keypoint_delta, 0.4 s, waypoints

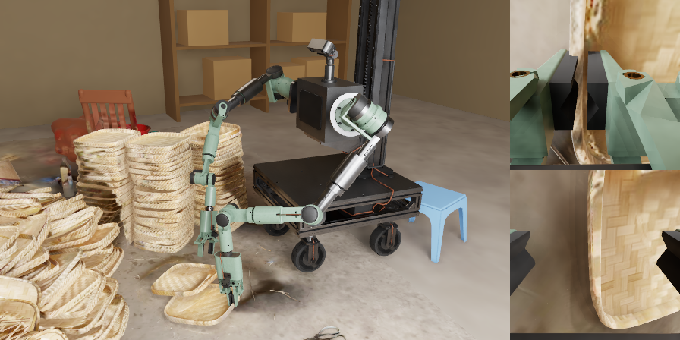R -214 1016 1706, -8 92 -38, -41 -38 -83, 74. L -82 1036 1407, 9 99 -7, -94 11 32, 6. Camera 1094, 0 34 94, 100 0 0

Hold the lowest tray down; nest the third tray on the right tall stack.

R499505495502502503498498495 L500500500505499498495501502
